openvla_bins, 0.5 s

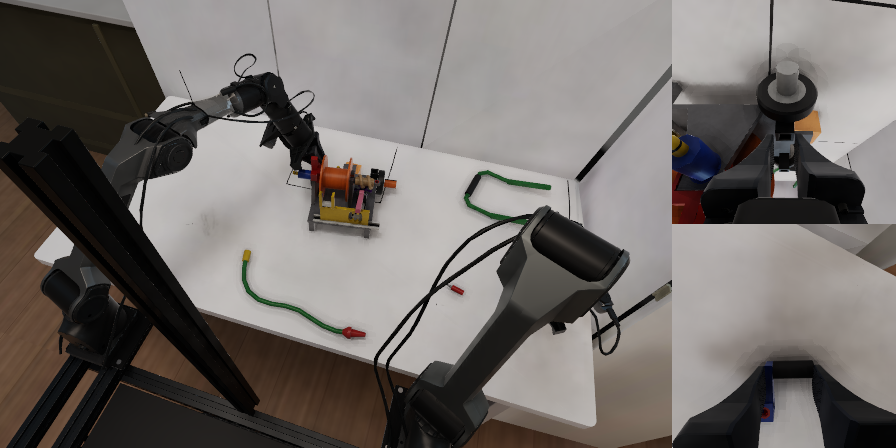R 406 165 837, 23 53 82, 16 81 -57, 42. L -40 -150 976, 50 56 67, 16 -81 56, 18. Camera 799, 0 -57 -82

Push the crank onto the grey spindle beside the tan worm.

129 114 111 129 128 128 0 128 128 128 128 128 128 0
